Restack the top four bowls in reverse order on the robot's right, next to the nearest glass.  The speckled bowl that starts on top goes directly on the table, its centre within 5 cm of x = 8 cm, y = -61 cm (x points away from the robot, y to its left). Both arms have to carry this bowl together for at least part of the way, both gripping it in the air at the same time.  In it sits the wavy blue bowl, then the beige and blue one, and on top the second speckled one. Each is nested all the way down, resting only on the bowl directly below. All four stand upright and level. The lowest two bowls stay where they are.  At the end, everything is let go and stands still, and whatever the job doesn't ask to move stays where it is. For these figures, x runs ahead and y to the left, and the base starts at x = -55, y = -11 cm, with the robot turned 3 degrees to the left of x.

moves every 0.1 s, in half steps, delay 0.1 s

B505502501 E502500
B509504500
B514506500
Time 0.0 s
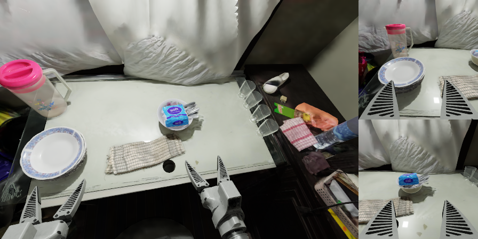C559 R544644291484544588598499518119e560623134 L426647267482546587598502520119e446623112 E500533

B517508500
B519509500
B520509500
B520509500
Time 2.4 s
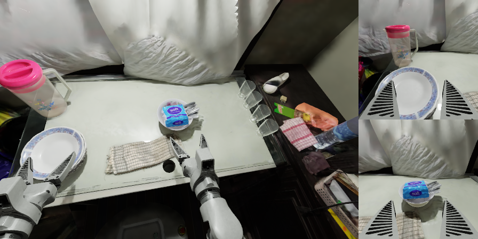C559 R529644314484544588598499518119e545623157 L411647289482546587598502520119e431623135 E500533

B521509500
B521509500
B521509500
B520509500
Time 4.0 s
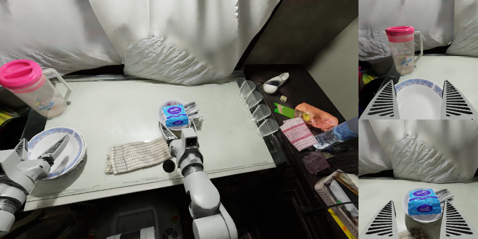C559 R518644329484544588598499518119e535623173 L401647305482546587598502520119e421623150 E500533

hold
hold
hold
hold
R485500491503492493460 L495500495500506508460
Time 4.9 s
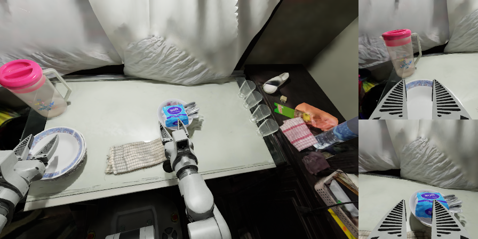C559 R510643327477541588595489529054e539625171 L398646305485544589599512511055e413622148 E500533

R459512468513474474473 L471504482498522530464
R457510467513474474489 L471506482498522530480
R457510467511474476500 L473506483498522530495
R457510469513474476500 L471508480498522530506
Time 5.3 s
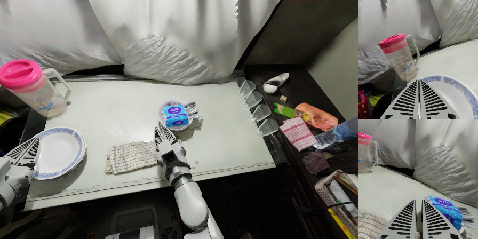C559 R499644321467538587584470545014e549628167 L393646302490541591595532496001e401619142 E500533

R455508469513474474500 L473508481498522530500
R455510469513474474500 L473510481498522530500
R455506469513474476500 L475510481498522530500
R455502471513474476500 L475512481498522530500
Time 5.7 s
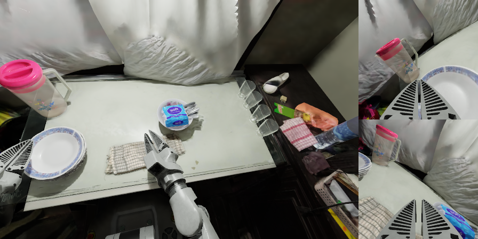C559 R489646315457537583568452556014e557628166 L388646300496540592585550482002e391613136 E500533

R454500473515472474500 L475512481499524528500
R454498475515472474500 L475512481499524528500
R454500475513474476500 L475512483498522530500
R454500475513474476500 L477514481496522530500
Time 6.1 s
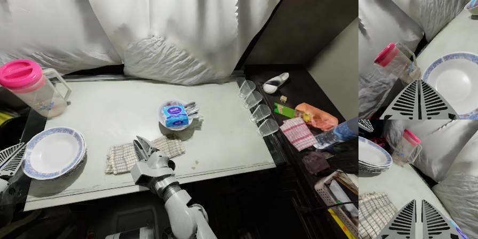C559 R478647308448538577546437562014e564626168 L384647297503539592569566470002e383606133 E500533

R454500475515474476500 L477512481496522530500
R456500475515474474500 L474508485498522530500
R454500475515474474500 L476508485499522528500
R453498477515474476500 L474510485499522528500
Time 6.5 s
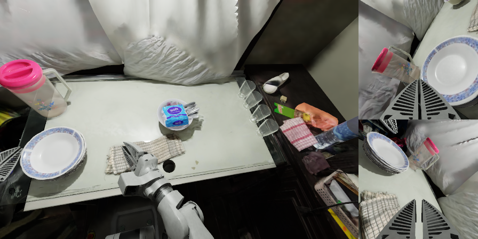C559 R467648302441540570522425563014e568623173 L380649294509541591549577460002e378600132 E500533

R453500477513472476500 L474510485498522530500
R453498477513472476500 L476510485498522530500
R453496477515474476500 L476506485499522528500
R452498477515474476500 L474506487501522529500
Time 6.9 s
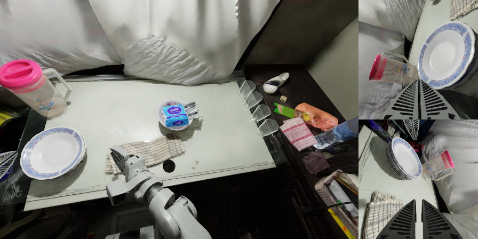C559 R458650297435545562500419559014e569620178 L377652291514544589529584454002e375594133 E500533

R452498477515474476500 L474504489503522529500
R452494477515474476500 L473504491501522529500
R450496476515472476500 L473502491501522529500
R448494476514472478500 L478496496502518523500
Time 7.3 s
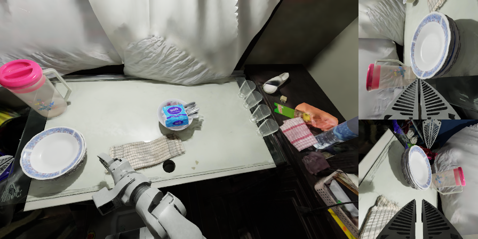C559 R447651290432552553473416547014e567615185 L372655288520549585500587450002e372588137 E500533

R451494479514476478500 L484496497503512517500
R468492488509484487500 L490496500502506511500
R472492489508486489500 L494498499
R474500487507486487500
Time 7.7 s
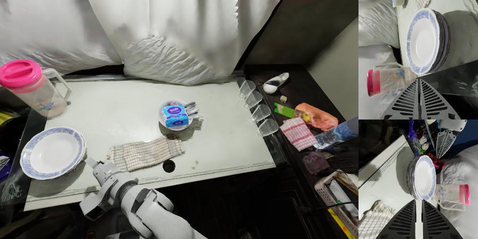C559 R439651286432556546456418535014e563612191 L369655287521550584488587451002e372584139 E500533

R472498487506486489500
R479496492506490491500
R485500493505494493500
R487498493505494495500
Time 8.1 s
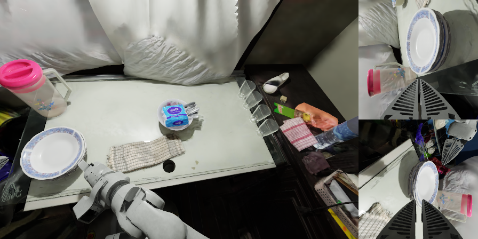C559 R435651283432560543448420529014e561609194 L369655287521550584488586451002e372584139 E500533

R489500494503494494500
R489500494503494494500
R489500494503494494500
R489502494503494494500
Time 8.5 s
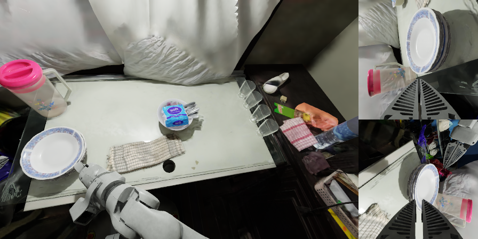C559 R432651282433561542444421525014e559608196 L369655287521550584488587451002e372584139 E500533

R491500496503494496500
R494500497
hold
hold
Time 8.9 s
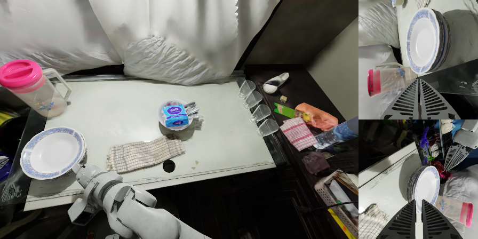C559 R431651281433562540441422522014e558607197 L369655287521550584488587451002e372584140 E500533

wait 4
L511504516
L520508534
L524510545
L518510542
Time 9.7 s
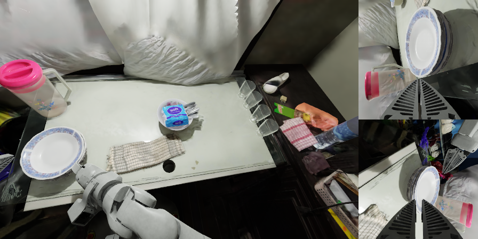C559 R431652281433562540441422522014e558607197 L372657290521551584487586451002e373585143 E500533

L516508536
L511510527
L509512518
L510512512
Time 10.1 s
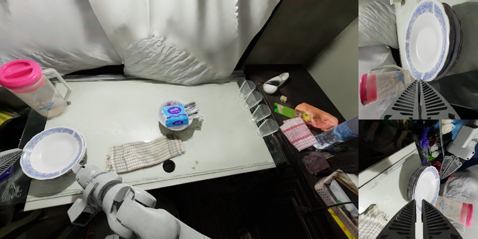C559 R431652281433562540441422522014e558607197 L374660296521550584487586451002e376587149 E500533

L508512510
L506510509
L505510507
L505510505
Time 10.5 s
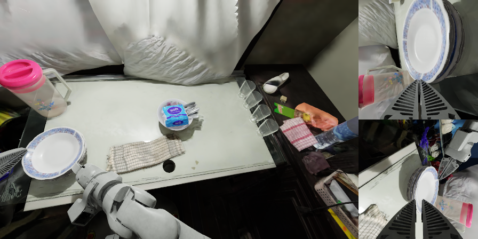C559 R431652281433562540441422522014e558607197 L375663298521550584487586451002e377587151 E500533

L504512503
L504508503
L504504501
L504502501
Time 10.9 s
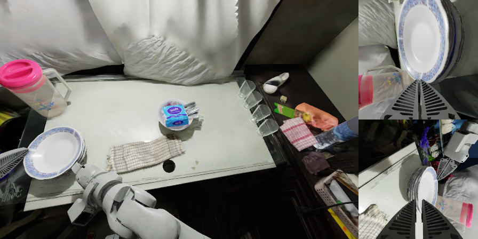C559 R431652281433562540441422522014e558607197 L375664298521550584487587452002e378587153 E500533

L504502501
L504502501
L504502501
L504502501
L502502498
hold
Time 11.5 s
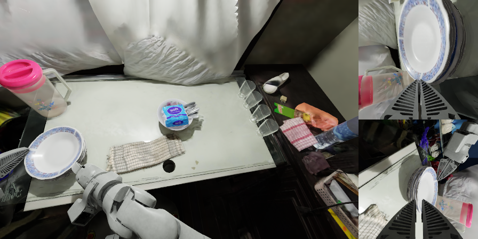C559 R431652281433562540441422522014e558607197 L376664299521550584488587452002e378587153 E500533

hold
L496504497
L496504497
R495510507504500503500
R489522514505500507500
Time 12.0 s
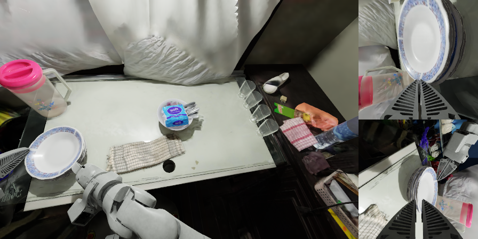C559 R431651282432561541442422521014e558608197 L376664298521550584487587452002e378587153 E500533

R483532513503500505500
R482534511
R483522505500500502500
R486512508
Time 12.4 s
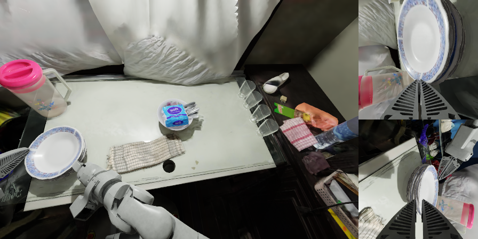C559 R428657285431559542444420519014e555609196 L376664298521550584488587452002e378587153 E500533

R486512508
R486510508
R489506506
R491504504
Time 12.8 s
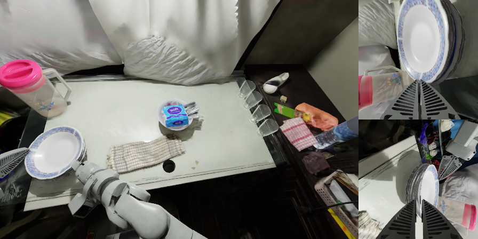C559 R425659286430558542444419520014e551609196 L376664298521550584488587452002e378587153 E500533

R493504505
R491506504
R491506504
R493504505
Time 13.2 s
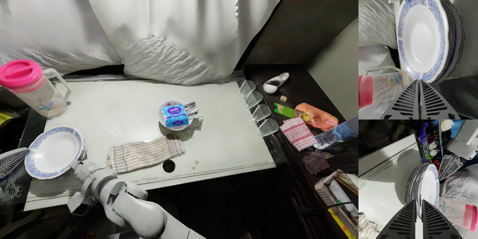C559 R424660287430558542444419520014e549608196 L376664298521550584488587452002e378587153 E500533

R495502503
hold
hold
hold
